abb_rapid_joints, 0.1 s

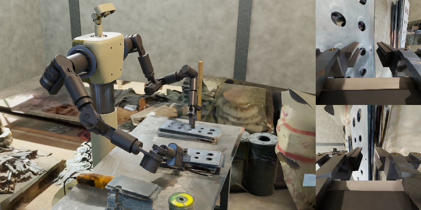R joints -41 64 58 -30 99 83 -21, 560 -233 76, 10 82 -56, 6 -57 -82, 28. L joints -106 -80 104 -101 -51 87 -25, 469 218 67, 17 -68 -71, -6 -73 69, 38. Camera 948 -1674 900, -32 88 -34, 94 34 0
T_ROB_R: MoveAbsJ [-40.9,63.6,57.5,-29.8,99.0,82.6,-21.2], vmax, fine, tool0;
T_ROB_R: g_MoveTo 27.6;
T_ROB_L: MoveAbsJ [-105.7,-80.4,104.0,-101.3,-50.9,87.5,-25.1], vmax, fine, tool0;
T_ROB_L: g_MoveTo 37.8;

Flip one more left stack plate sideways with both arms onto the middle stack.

T_ROB_R: MoveAbsJ [-43.5,61.2,57.1,-36.2,99.9,82.1,-17.9], vmax, fine, tool0;
T_ROB_R: g_MoveTo 27.9;
T_ROB_L: MoveAbsJ [-106.2,-79.3,103.8,-100.9,-51.1,88.2,-24.8], vmax, fine, tool0;
T_ROB_L: g_MoveTo 39.6;
